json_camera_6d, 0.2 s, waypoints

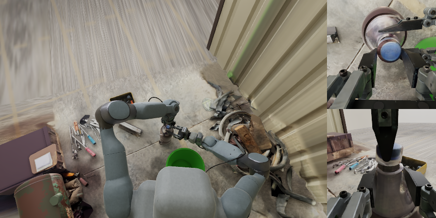R 29 133 1377, -92 -31 24, 39 -84 39, 36. L 29 121 1344, -2 43 90, 87 45 -20, 32. Camera 1591, 1 -42 -91
{"right": {"position": [0.029, 0.133, 1.377], "rotation": [-0.085, -0.449, -0.890, 0.386, -0.838, 0.386], "gripper": 0.036}, "left": {"position": [0.029, 0.121, 1.344], "rotation": [0.495, -0.782, 0.378, 0.868, 0.455, -0.198], "gripper": 0.032}}

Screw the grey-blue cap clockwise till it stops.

{"right": {"position": [0.029, 0.135, 1.378], "rotation": [-0.087, -0.451, -0.888, 0.383, -0.838, 0.388], "gripper": 0.000}, "left": {"position": [0.029, 0.123, 1.350], "rotation": [0.585, -0.728, 0.357, 0.811, 0.537, -0.233], "gripper": 0.000}}
